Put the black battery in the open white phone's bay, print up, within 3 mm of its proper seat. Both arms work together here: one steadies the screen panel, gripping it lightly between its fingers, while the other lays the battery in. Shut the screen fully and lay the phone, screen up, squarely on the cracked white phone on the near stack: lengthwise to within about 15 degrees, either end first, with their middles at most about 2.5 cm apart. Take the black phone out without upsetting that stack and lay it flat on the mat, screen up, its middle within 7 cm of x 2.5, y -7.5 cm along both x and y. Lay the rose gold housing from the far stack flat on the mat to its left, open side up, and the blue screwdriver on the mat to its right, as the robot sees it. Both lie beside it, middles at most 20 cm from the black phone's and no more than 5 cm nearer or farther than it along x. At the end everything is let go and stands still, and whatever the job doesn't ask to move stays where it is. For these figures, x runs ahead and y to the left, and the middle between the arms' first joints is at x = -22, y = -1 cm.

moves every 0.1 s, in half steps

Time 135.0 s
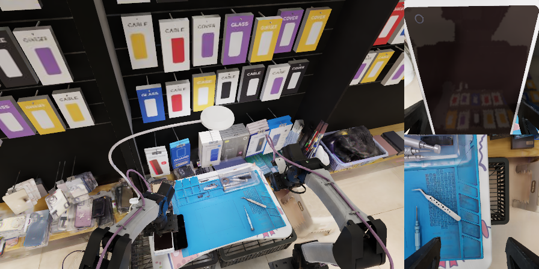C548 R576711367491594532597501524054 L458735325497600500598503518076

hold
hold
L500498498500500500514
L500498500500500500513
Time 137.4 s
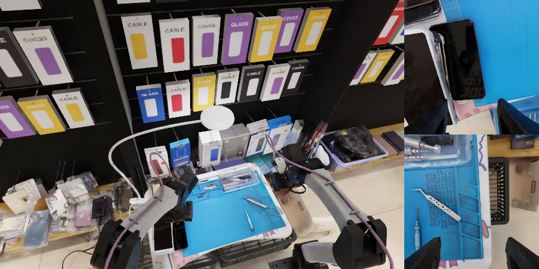C548 R576711367491594532597501524054 L476722332498600502600502504040

L518506503495502503488
L516508501495502503488
L512508500495500503488
L506508499495500503488
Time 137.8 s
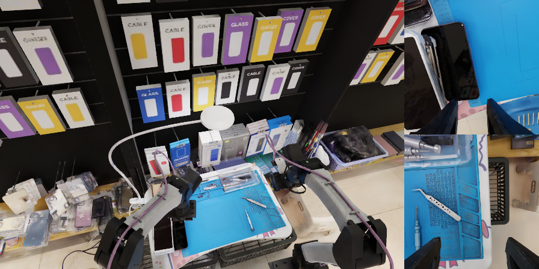C548 R576711367491594532597501524054 L479721333498600502600502503022

L502510498495498503488
L501510496495498503489
L499510496495498503493
L499510496
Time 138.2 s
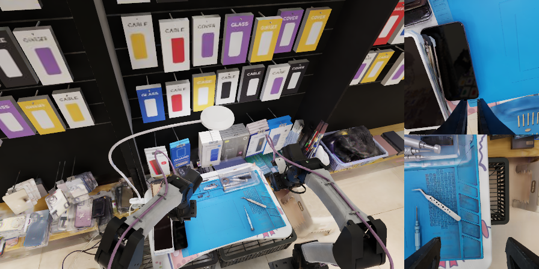C548 R576711367491594532597501524054 L479721333498600502600502503008

L498510498
L500510498
L500506498
hold
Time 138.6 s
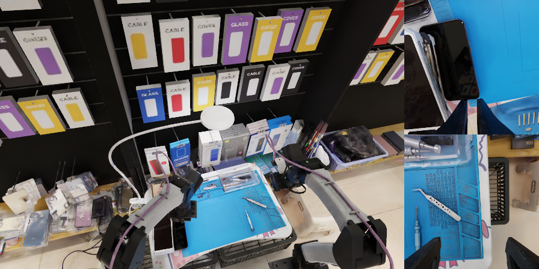C548 R576711367491594532597501524054 L479723333497600500600503504008

hold
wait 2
L488518522500494512500
L477536543498488524500
L479536541498488524500
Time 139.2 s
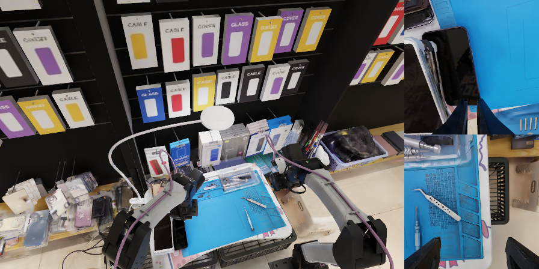C548 R576711367491594532597501524054 L479726336491600499599509506008

L471542544499486530500
L462540551501482535500
L466530545504484527500
L460538546501482533500
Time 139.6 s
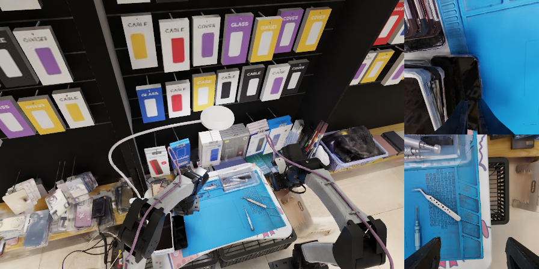C548 R576711367491594532597501524054 L477732343478597497597523512008

L456540548500482536500
L465530543501486531500
L461538528500488526495
L457536513498488524495
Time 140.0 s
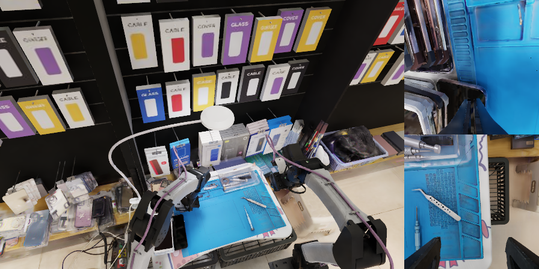C548 R576711367491594532597501524054 L474738349466594496592535518001

L464538510499490518500
L468542507500494512500
L474540500501496508500
L474542496501498506500
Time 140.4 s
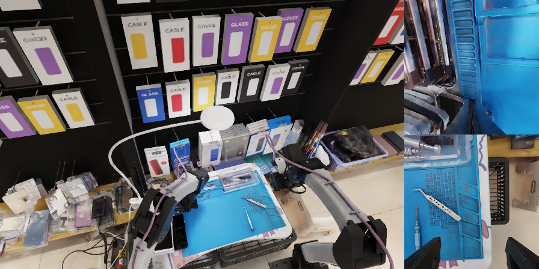C548 R576711367491594532597501524054 L472743350462592495590539520000

L478534497
L482524499
L484516499
L484512497
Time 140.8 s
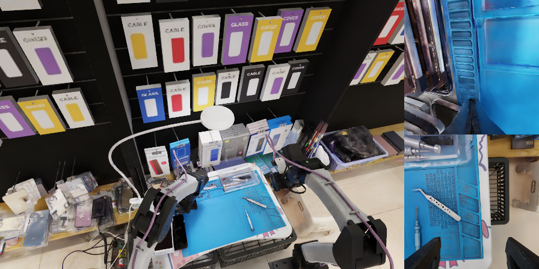C548 R576711367491594532597501524054 L472745350462592496590538521000

L485510492
L486508484
L489506480499500504500
L496504477
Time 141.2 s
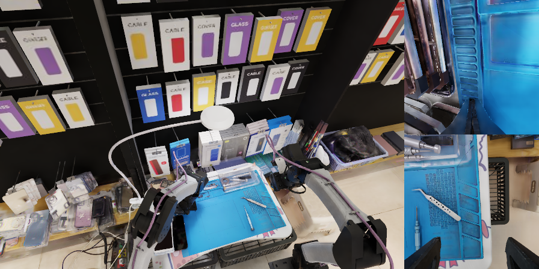C548 R576711367491594532597501524054 L471746349460592496589540521000

L498500475
L497500469
L499500465
L500500462
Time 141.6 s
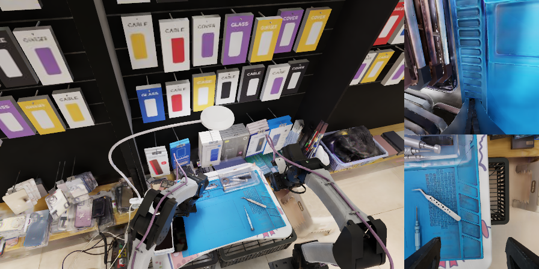C548 R576711367491594532597501524054 L470746347459591497589541521000

L502500462
L504500462
L506500462495498495500
L506500460495498495500
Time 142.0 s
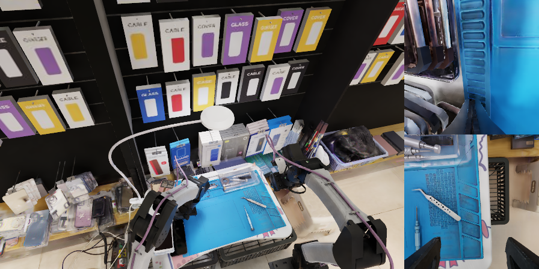C548 R576711367491594532597501524054 L470746344458591498589541521000

L506500460495498495500
L507500459495498495500
L509500459495498495500
L509500459495498495500
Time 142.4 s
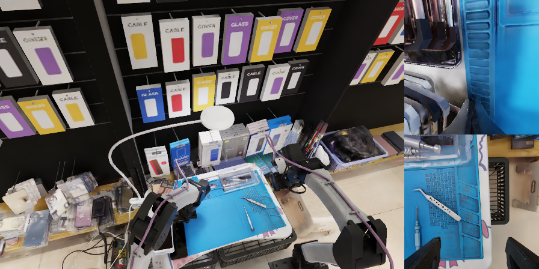C548 R576711367491594532597501524054 L471746341458591498588542521000

L508500465495498495500
L505502468495498495500
L506488475493498495500
L510476475490498496500
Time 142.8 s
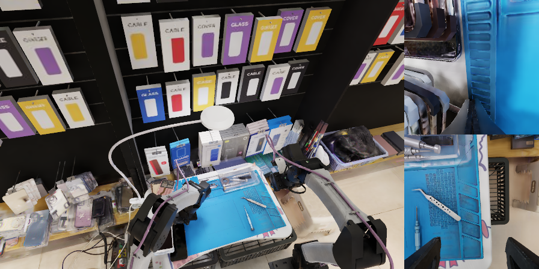C548 R576711367491594532597501524054 L471746340458591498588542522000

L522440473500500490506
L535404473509502483506
L537392471518504477508
L533396471522504475507
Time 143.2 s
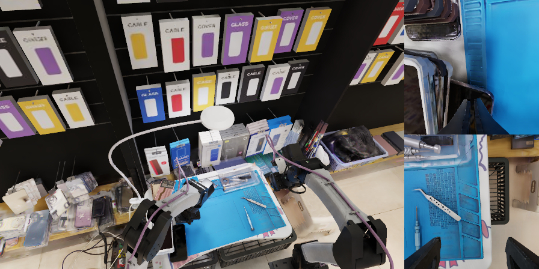C548 R576711367491594532597501524054 L476735338465593505592533522004

L524418465520502479507
L520438463515502480500
L528444442520504475519
L536440425527508468517
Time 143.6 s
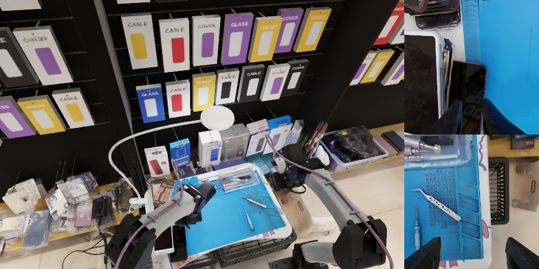C548 R576711367491594532597501524054 L479726331474595516595522522021

L540450413530508464530
L541462417530506464521
L532482436523502469511
L526496437519500473523
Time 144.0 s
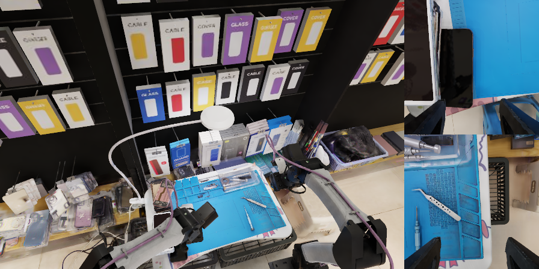C548 R576711367491594532597501524054 L483721316488595529598507517052

L524498437516500474523
L523498435518502475512
L517492458515500480500
L499506482510492489517
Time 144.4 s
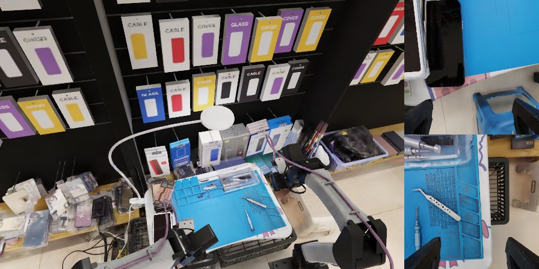C548 R576711367491594532597501524054 L485722305498594534599497514072

L486516498507488495517
L478526497504490501509
L481522495502492500500
L486512498504494499500
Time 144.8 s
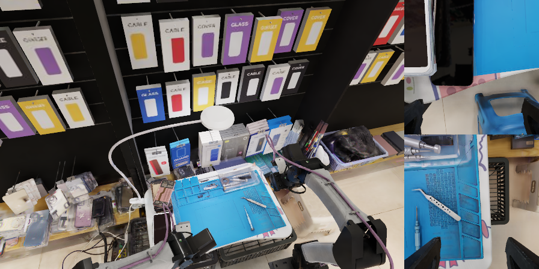C548 R576711367491594532597501524054 L482726303494594533598500519085

L490510500505494497500
L488510500504496499500
L488508500504496499500
L490508500504496499500
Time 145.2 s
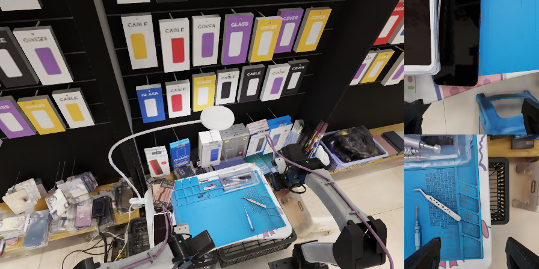C548 R576711367491594532597501524054 L481729303493594533598501521085

L490508500505496497500
L492504501505496497500
L495500503505498497500
L499496504507498497500
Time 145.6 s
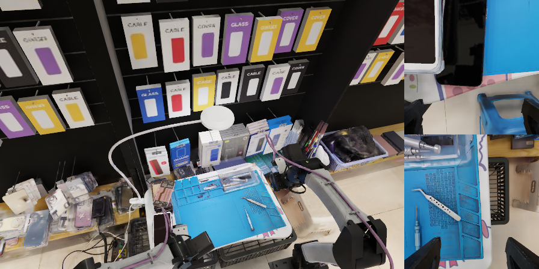C548 R576711367491594532597501524054 L480730302492594532598501522085

L499494504507500497500
L499494504505500497500
L497496506505500497500
L499496504
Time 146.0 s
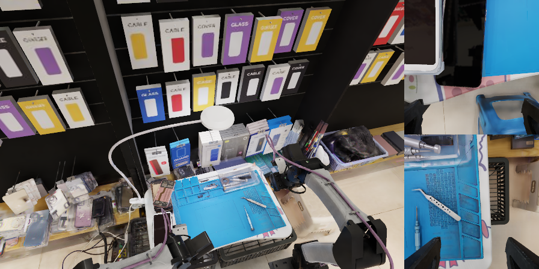C548 R576711367491594532597501524054 L480729303492594533597500522085

hold
hold
hold
hold
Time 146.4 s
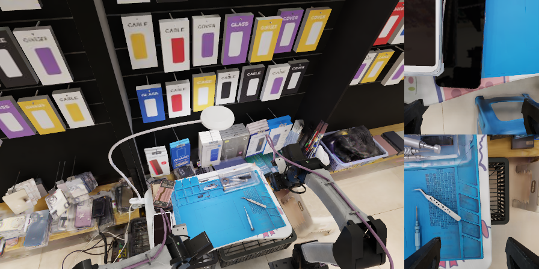C548 R576711367491594532597501524054 L480729303493594534597499522085

hold
L492520497496500499500
L485540492494502499500
L480556489490502498500
L485556490489504494500
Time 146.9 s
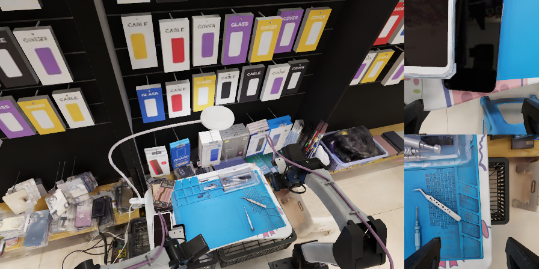C548 R576711367491594532597501524054 L475736302490594532597502523085

L501536494491504491500
L509530497491504491500
L512528502493504491500
L510524500493504493500
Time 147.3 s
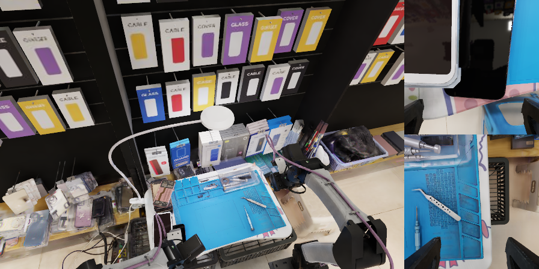C548 R576711367491594532597501524054 L474740302493595531597500523085

L508526499493504495500
L510528502492504497500
L508530503494504497500
L506528503494504497500
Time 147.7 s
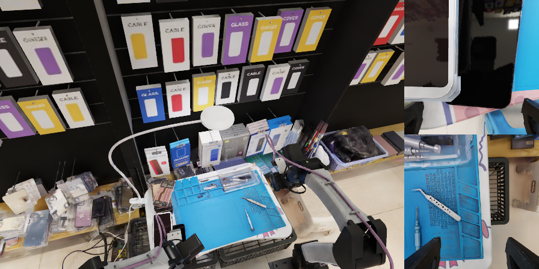C548 R576711367491594532597501524054 L474744303493595530597500523085

L508524501494504497500
L508522503494502497500
L508524501494502497500
L506524501494502497500
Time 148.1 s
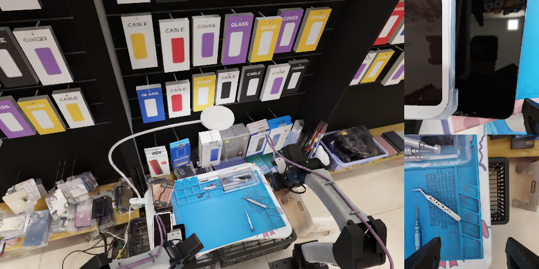C548 R576711367491594532597501524054 L474746304493595530597500523085

L506518499494502497500
L507512497494502499500
L507508495494502499500
L505508495492502499500
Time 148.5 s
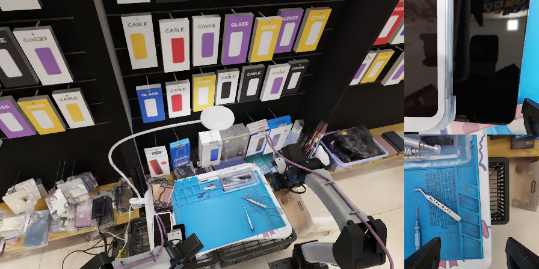C548 R576711367491594532597501524054 L474747304494595531597499523085

L505508495492502499460
L505508495492502499460
L505506495494502499460
L503506494494502499460
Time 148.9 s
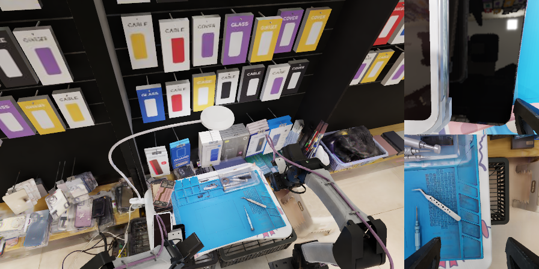C548 R576711367491594532597501524054 L474747304494595530597499523071

L501506494496502499460
L501506494
L501506494
L501506496
L501506496
L501504496
L501504496
L501506496
L501504496
L501504496
L501506496
L501506496
L501504496
L501506496
L511502496
L520496499
L540494502
L556492505
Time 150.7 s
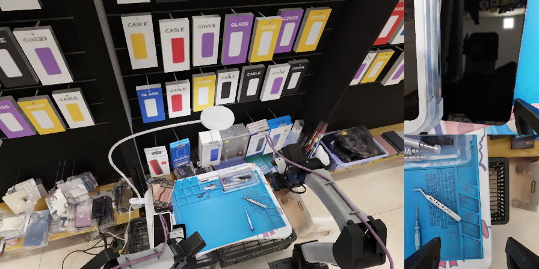C548 R576711367491594532597501524054 L476747305492596529598502521071

L576486516498498498490
L500500500500500500490
L500500500
L481502491
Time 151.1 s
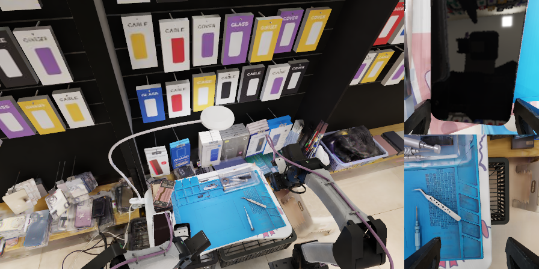C548 R576711367491594532597501524054 L479747305493596528598501520071

L489502494
L492500497
L492502497
L497500491
L504498486
L515496484
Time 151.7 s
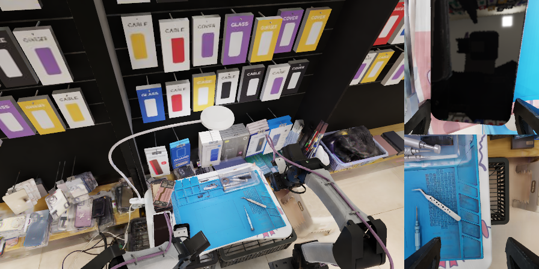C548 R576711367491594532597501524054 L479747305493596528598501520071

L525494484
L540494490
L551492498
L569488515500490500490
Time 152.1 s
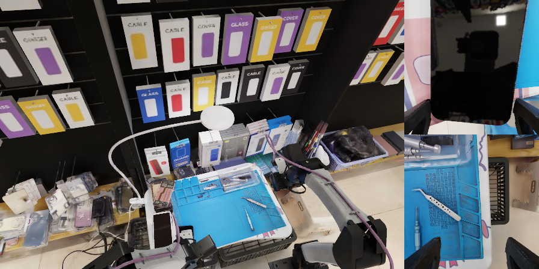C548 R576711367491594532597501524054 L483747303490596527598506518071

L582484531502486498490
L568484531503486496490
L565482535505486497490
L560480540504484501490
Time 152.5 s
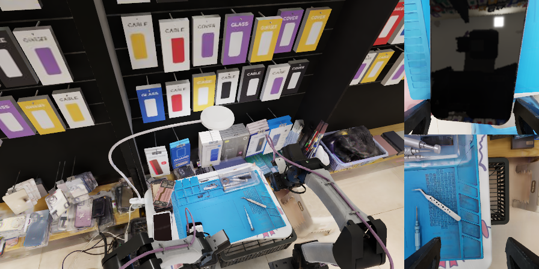C548 R576711367491594532597501524054 L493747307489596525597505522071

L557478539506486503490
L564476545506488501490
L560476544506488503490
L550480540506490503490
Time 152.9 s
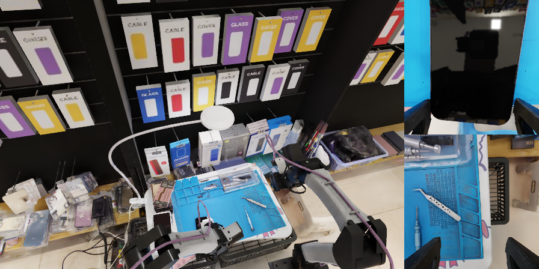C548 R576711367491594532597501524054 L504746313487596524597507525071

L556482543506492503490
L552482541506492503490
L552482541506492503490
L546484540508494501490
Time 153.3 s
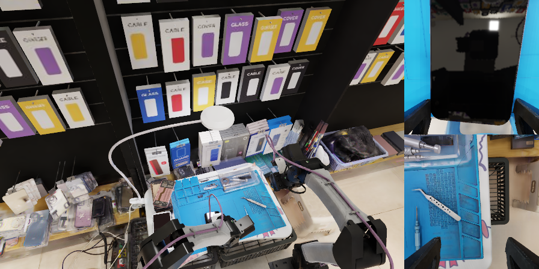C548 R576711367491594532597501524054 L515746319487596524596506526071

L535484532506494503490
L528486529506494503490
L524486528506494503490
L518486525506494503490
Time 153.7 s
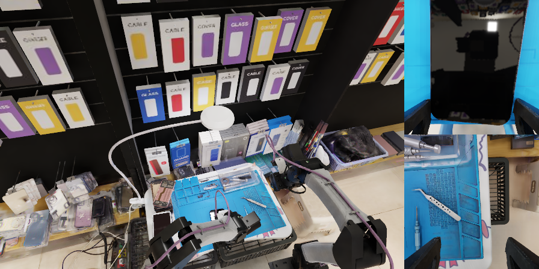C548 R576711367491594532597501524054 L520747323486596524596507527071

L517484523508494503490
L509484518508494501490
L504490513508494501490
L500496512506496503490
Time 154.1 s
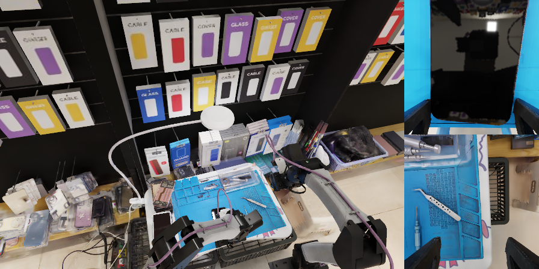C548 R576711367491594532597501524054 L522747324486596524596507527071

L502502512506494503490
L502506512508496503490
L502504511506496501490
L500502510506496501490
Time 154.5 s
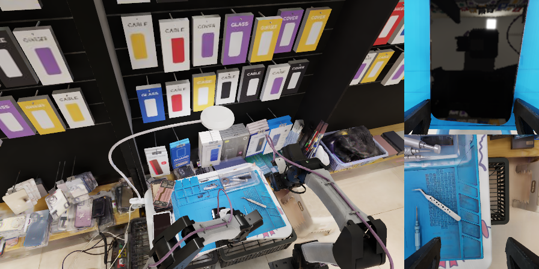C548 R576711367491594532597501524054 L522747324486596524596507527071

L500502510506496501490
L500502510506496501490
L500502510506496501490
L500502510506496501490
L501502508506496501490
L499502508506496503490
L499502508
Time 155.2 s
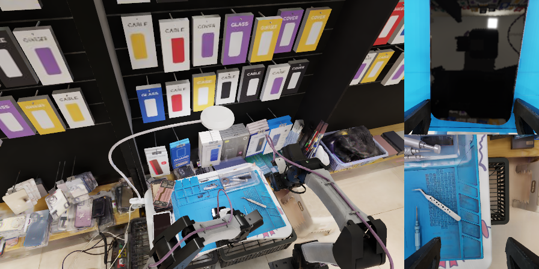C548 R576711367491594532597501524054 L522747325486596525596506528071

L499502504
hold
hold
L498502498
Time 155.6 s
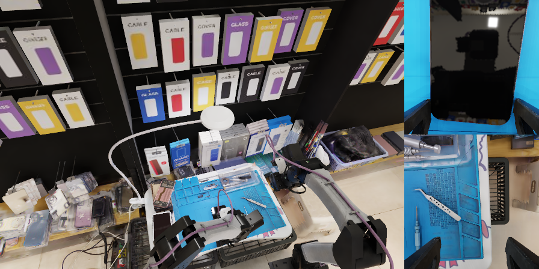C548 R576711367491594532597501524054 L523747326485595527595506530071

L499502496
L499502496
L499502496
L499502496
L499502496
L498502498
L498500498498500500514
L498496498498500500514
L498486498498500500512
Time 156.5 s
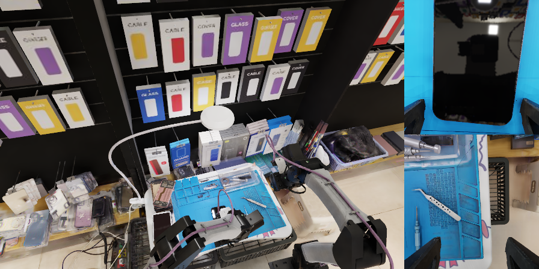C548 R576711367491594532597501524054 L522747326484595527595507530083

L501478496
L495440493
L489404490
L471374505
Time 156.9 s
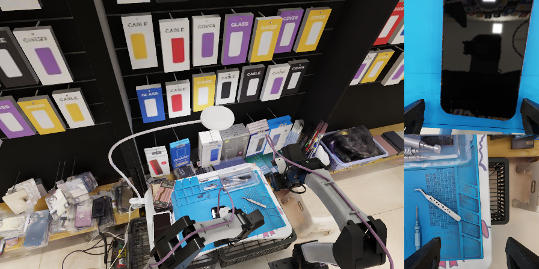C548 R576711367491594532597501524054 L521744325481595526595511530083

L452354521501500492500
L435364538502500490500
L432386548501502492500
L434412548499506494500
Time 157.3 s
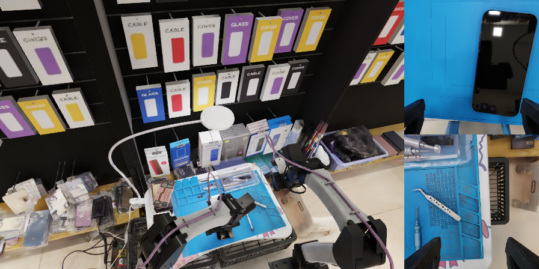C548 R576711367491594532597501524054 L511730332481595525594510533083

L459436530499508494500
L463438531499512492500
L460432536502514488500
L452426547502514486500
